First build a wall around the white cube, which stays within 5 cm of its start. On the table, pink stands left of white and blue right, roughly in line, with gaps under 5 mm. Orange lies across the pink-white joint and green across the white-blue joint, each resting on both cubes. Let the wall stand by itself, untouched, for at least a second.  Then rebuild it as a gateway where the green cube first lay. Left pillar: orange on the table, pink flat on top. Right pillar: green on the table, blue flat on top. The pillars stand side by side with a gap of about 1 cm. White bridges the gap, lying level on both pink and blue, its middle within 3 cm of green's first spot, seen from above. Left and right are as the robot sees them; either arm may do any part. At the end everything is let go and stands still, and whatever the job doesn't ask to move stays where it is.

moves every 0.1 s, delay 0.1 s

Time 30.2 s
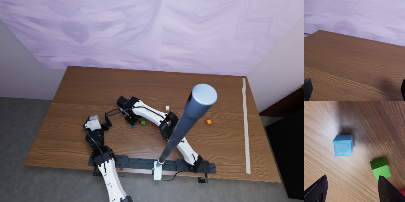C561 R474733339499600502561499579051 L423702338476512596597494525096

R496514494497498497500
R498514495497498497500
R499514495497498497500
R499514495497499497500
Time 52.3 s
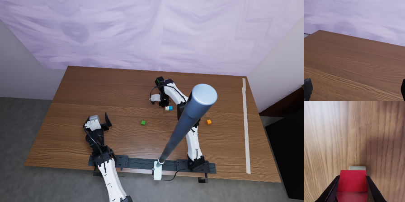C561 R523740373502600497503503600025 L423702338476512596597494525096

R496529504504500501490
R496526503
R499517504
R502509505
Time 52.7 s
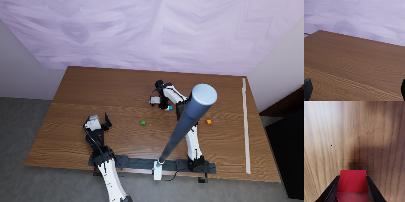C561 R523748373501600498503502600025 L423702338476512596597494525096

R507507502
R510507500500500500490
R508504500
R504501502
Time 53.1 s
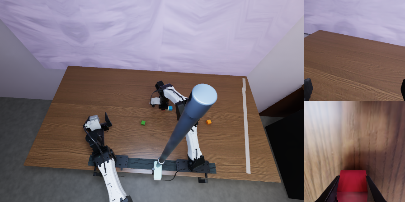C561 R524750373501600498502501600025 L423702338476512596597494525096

hold
hold
hold
hold
hold
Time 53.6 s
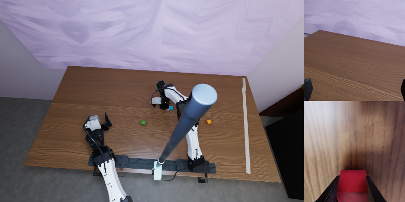C561 R526750374501600499503501600025 L423702338476512596597494525096

hold
R500500500501500500516
R501500500501500500516
R501500500501500500514
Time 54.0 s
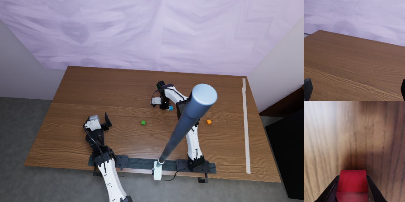C561 R526751373501600499503501600032 L423702338476512596597494525096

R500496502
R499495503
R499495503
R499491505502500501521
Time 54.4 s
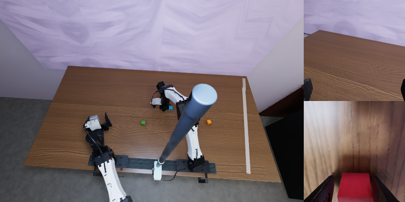C561 R526752373501600499503501600039 L423702338476512596597494525096

R498488507503500501521
R495477512506500502511
R492466517508500503500
R495454515508501503500
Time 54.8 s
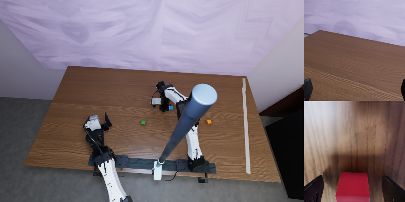C561 R525751374501600500502500600059 L423702338476512596597494525096

R500447509506502502500
R512458499502506501500
R523471491499509499500
R535486484496514498506
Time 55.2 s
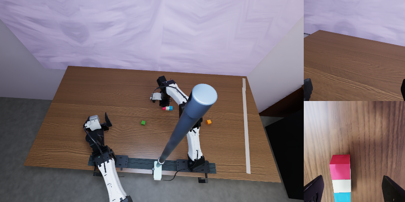C561 R525738378498600508504492600059 L423702338476512596597494525096

R543496479494518498506
R537500480494516498500
R535498482496516499500
R535497482497517499500
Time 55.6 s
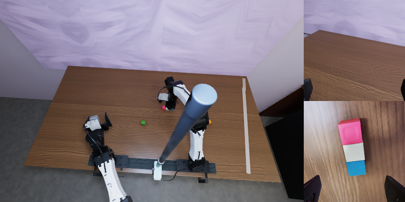C561 R537737372500600502518498598064 L423702338476512596597494525096

R536496482497517499500
R537496486499519499500
R540497489500520500500
R535498490501518500500
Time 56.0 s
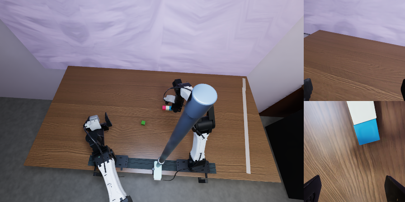C561 R548737366501600498534501594064 L423702338476512596597494525096

R536498491502519500500
R536498492502519500500
R533498493502518500500
R535499492502519500500
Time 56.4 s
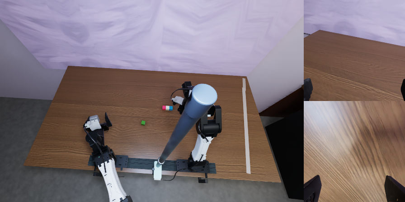C561 R561737361501600498551501586065 L423702338476512596597494525096

R537499491501519500500
R533499491501517500500
R535499492501518499500
R536499490501519499500
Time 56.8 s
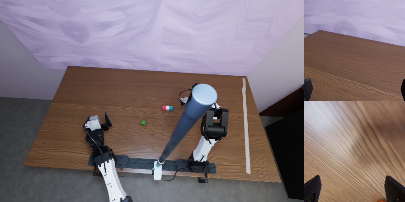C561 R573737358501600498567501575065 L423702338476512596597494525096

R533499491501517499500
R536499490501518499500
R538499490501519499500
R535499490501517499500
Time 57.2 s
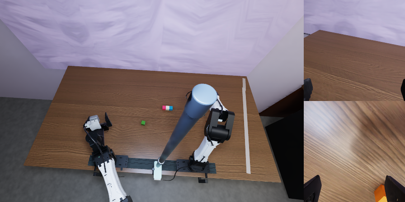C561 R584737354500600498579501562065 L423702338476512596597494525096

R535499490501517499500
R532499491501516499500
R530499491501515499500
R522500493500512499500
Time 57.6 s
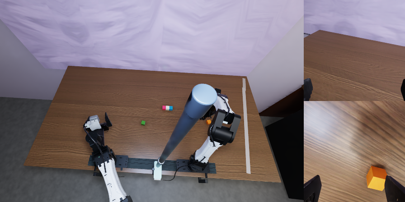C561 R595737351500600498588501547065 L423702338476512596597494525096

R518500494500510499500
R515500495500509499500
R514500496500508499500
R512500497500507500500
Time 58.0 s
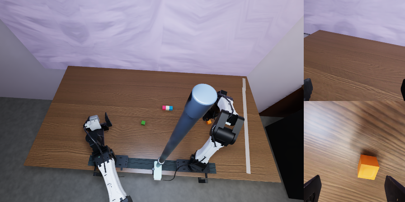C561 R601737349500600499592500538065 L423702338476512596597494525096

R512500497500507499500
R510500499500506499500
R509500499500506500500
R510500499500506499500
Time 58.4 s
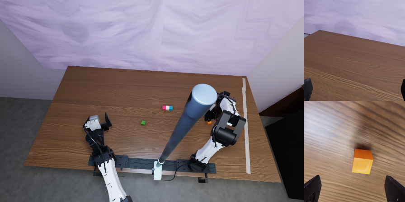C561 R604737347500600498594500534065 L423702338476512596597494525096

R510500500500505499500
R507500501500504499500
R505500502
R504500503
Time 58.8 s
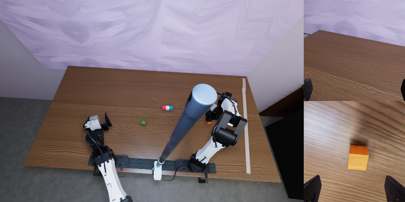C561 R606737346500600498595500531065 L423702338476512596597494525096

R504500503
R504500503
R504500502
R503501501
R502503500
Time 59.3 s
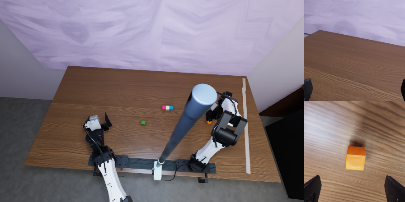C561 R607737347501600499596499529065 L423702338476512596597494525096

R501503499
R500503499
hold
hold
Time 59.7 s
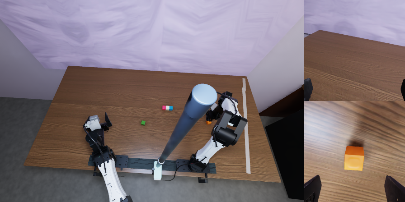C561 R607737347501600499596499529065 L423702338476512596597494525096

hold
R500504499500501501500
R500507499500503501500
R500517498500506501500
R500526496500508501500
R499532495500507501500
R498534495499505501500
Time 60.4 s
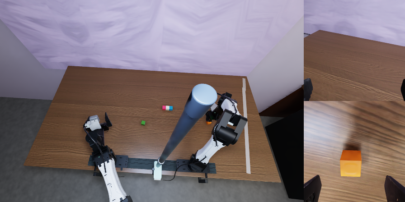C561 R608742347501600499597499524065 L423702338476512596597494525096

R498526499
R499519501
R498511500501501500490
R498507498501500500490
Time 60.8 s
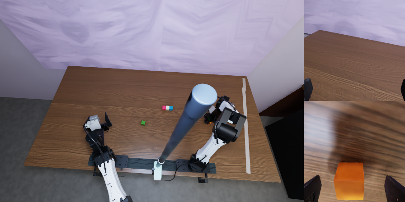C561 R608749347501600498598500520063 L423702338476512596597494525096

R497505496500500501494
R496505495
R496504495
R496504495
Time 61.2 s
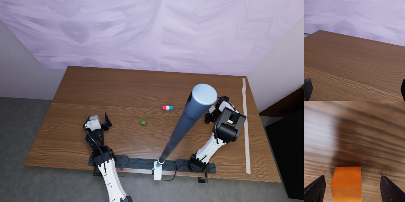C561 R608750347501600499598499520056 L423702338476512596597494525096

R496503496499500501479
R498501498500500501479
R498500499500500500488
hold
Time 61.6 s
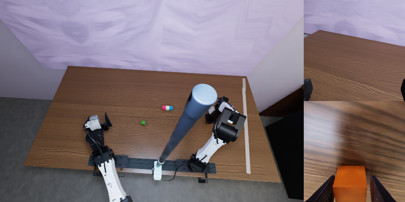C561 R607751346501600498598500520035 L423702338476512596597494525096

hold
hold
R500498501501500500465
R500499501501500500465
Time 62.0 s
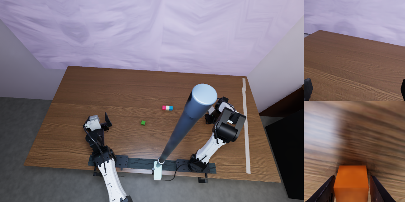C561 R607751346501600498598500520030 L423702338476512596597494525096

R500499501501500500476
R500499501501500500476
R500499501501500500476
R501495504
R502492507503500499490
R502479508503499499490
R501466509504499499490
R491457511503494499490
R482454512503490499490
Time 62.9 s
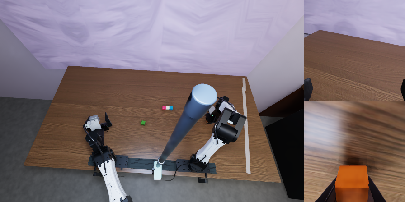C561 R608748347501600499598499520025 L423702338476512596597494525096

R467465511500484500490
R457476508498479501490
R463485505497481501490
R464487505498481501490
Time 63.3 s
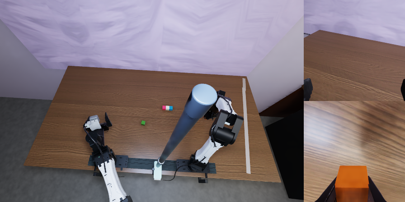C561 R598739351502600501594498534025 L423702338476512596597494525096

R464486507499480500490
R468486508500482500490
R465485511500481500490
R465485513501480500490
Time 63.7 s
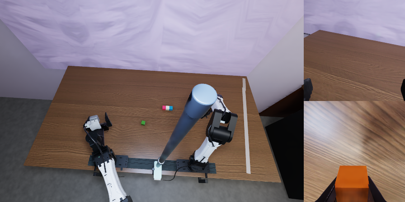C561 R587738352500600498586501551025 L423702338476512596597494525096

R470486512501482499490
R466489512500481500490
R465490511500480500490
R469492511500482500490
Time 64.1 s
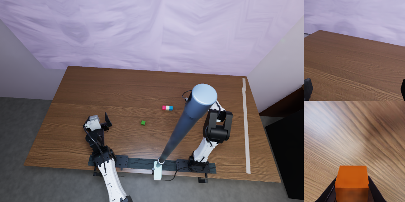C561 R576735357501600500576499565025 L423702338476512596597494525096

R466495510499480500490
R464498510497479499490
R469499509497482499490
R466498509497481499490
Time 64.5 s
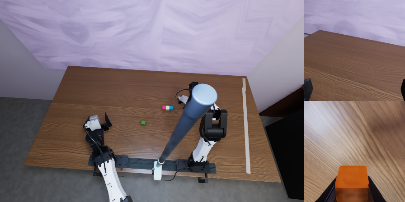C561 R565733361501600502562498579025 L423702338476512596597494525096

R465498508497480499490
R470498508497482499490
R466498508497480499490
R465498508497479499490
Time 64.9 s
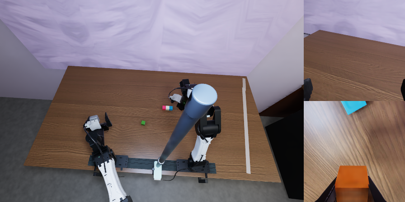C561 R554732365500600502546498589025 L423702338476512596597494525096

R469499507497481499490
R467499507497481499490
R470500505497482498490
R471500506497482498490
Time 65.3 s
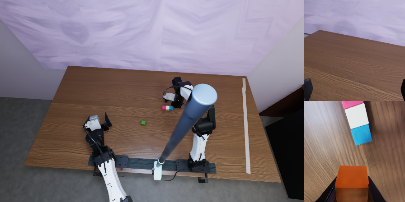C561 R544731369500600502530498595025 L423702338476512596597494525096

R479501502497486498490
R484501501497488498490
R487501501496490498490
R487501502497490498490
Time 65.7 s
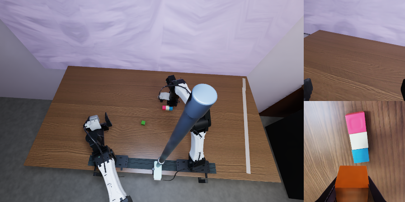C561 R537731371500600502517498598025 L423702338476512596597494525096

R487502501497490498490
R489502499497491498490
R491502499497492498490
R491502500497493498490
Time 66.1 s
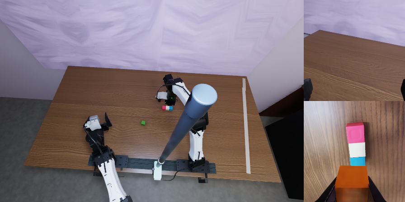C561 R533730372500600502510498599025 L423702338476512596597494525096

R491503500497493498490
R491503500497493498490
R494503499497495498490
R496503498497496498490
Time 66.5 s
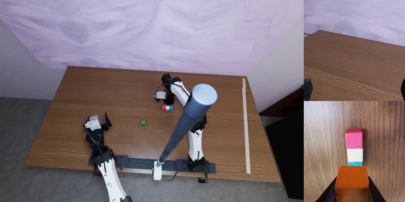C561 R531730373500600502506498600025 L423702338476512596597494525096

R498503497498497499490
R498503498498497499490
R498504498498497499490
R498504498498497499490
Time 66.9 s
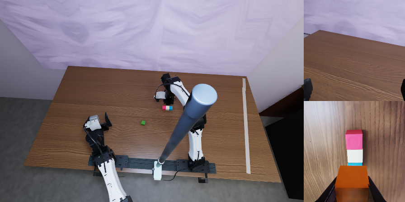C561 R530730373500600502505498600025 L423702338476512596597494525096

R498503498498498499490
R499503498
hold
hold
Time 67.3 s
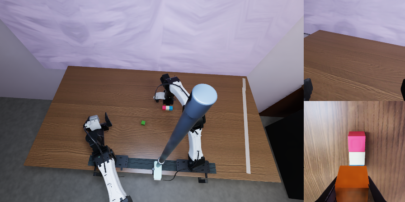C561 R530731373501600500503500600025 L423702338476512596597494525096

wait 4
R500503500
R501506500
R500515502
R500524504501500500490
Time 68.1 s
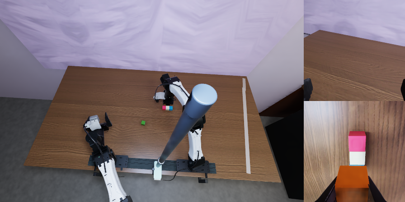C561 R530731373501600500503500600025 L423702338476512596597494525096

R500531504
R500534504
R500527505
R500520505
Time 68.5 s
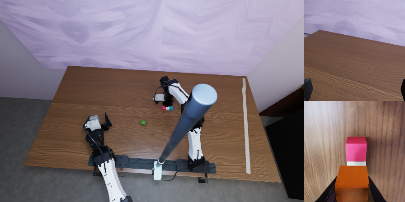C561 R530739373501600499503501600025 L423702338476512596597494525096

R500512504
R501508502
R502507501
R502507499
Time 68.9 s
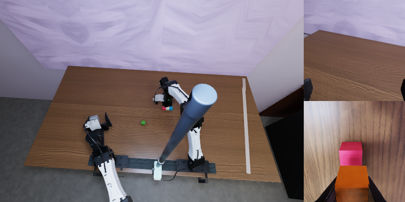C561 R529741374500600501503499600025 L423702338476512596597494525096

R503507499
R503507498
R503507498
R502506499
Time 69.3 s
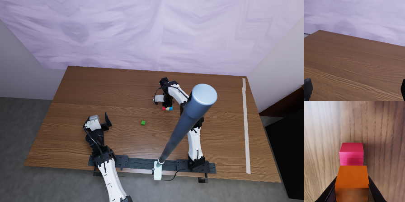C561 R529742374500600500503500600025 L423702338476512596597494525096

R502504501
R501503501
R501503501
R502504500499500499490
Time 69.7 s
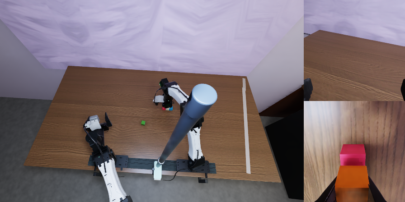C561 R529743374500600501503499600025 L423702338476512596597494525096

R502503500
R502502500
R501500500500500500516
R501498501500500500516
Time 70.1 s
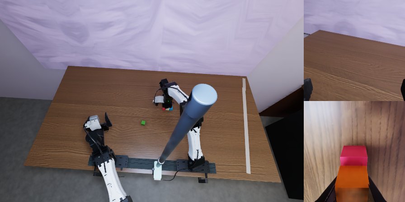C561 R530745373501600500503500600025 L423702338476512596597494525096

R501498501500501500514
R501498501
hold
hold
R499495503501500500521
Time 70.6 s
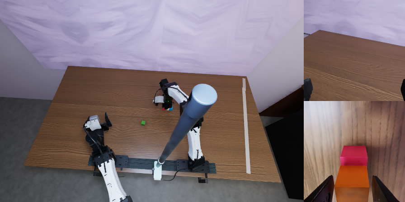C561 R530745373501600500502500600039 L423702338476512596597494525096

R498492505503500501521
R498481507503500501511
R498471507503500501500
R494462503503501501500
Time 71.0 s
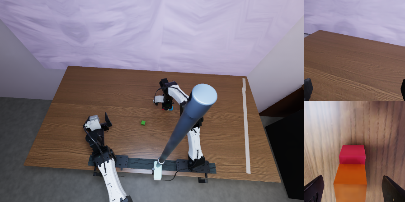C561 R529743374500600500502500600059 L423702338476512596597494525096

R491460496502502501500
R483468482500504500500
R473471472500505500500
R475475477502505501500
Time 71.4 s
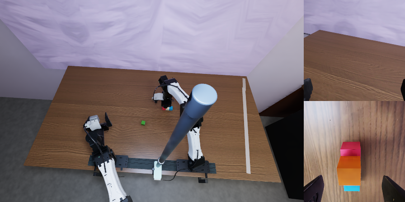C561 R527737374501600500504500600059 L423702338476512596597494525096

R475480475502506501500
R477487472501508500500
R473492468500509500500
R479491476501507501500
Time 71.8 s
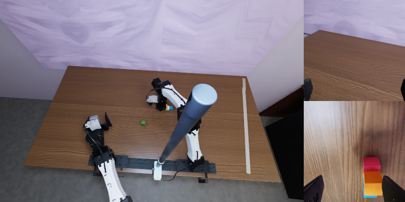C561 R518735366502600499507501600059 L423702338476512596597494525096

R476491477502508501500
R475491478503509502500
R469492474503510502500
R475491480504507502500
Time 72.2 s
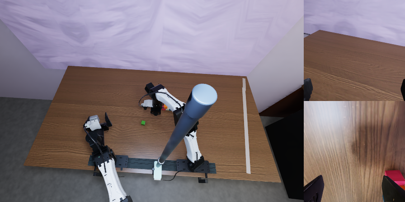C561 R510736358504600496513503599059 L423702338476512596597494525096

R472492480504508503500
R473492482505509503500
R472493481505509503500
R474492484504507503500
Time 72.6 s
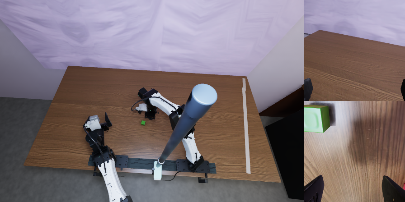C561 R501738351505600496518503598059 L423702338476512596597494525096

R478492486504507503500
R483493490504507503500
R484494492504506503500
R485494493503505503500
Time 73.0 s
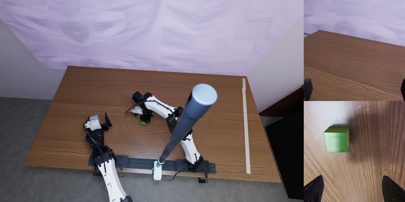C561 R495738346504600497522502597059 L423702338476512596597494525096

R487495494503504503500
R489495495503503503500
R489496496503503503500
R489496495502503502500
